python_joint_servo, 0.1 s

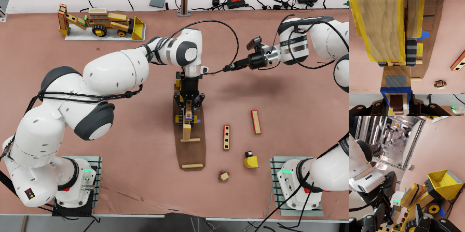R joints 10 31 -3 -119 82 92 -80, 475 -193 181, -22 97 -12, 35 -4 -94, 53. L joints -56 43 10 -80 -38 86 -37, 266 -14 154, -71 1 -71, -1 -100 -1, 32. Camera -49 27 1057, 31 3 -95, 0 -100 -3
right.servo_j([0.178, 0.542, -0.059, -2.070, 1.437, 1.604, -1.400])
right.gripper.move(0.053)
left.servo_j([-0.982, 0.743, 0.176, -1.400, -0.657, 1.508, -0.640])
left.gripper.move(0.032)

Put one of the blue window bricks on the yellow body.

left.servo_j([-0.963, 0.770, 0.178, -1.386, -0.655, 1.516, -0.601])
left.gripper.move(0.000)
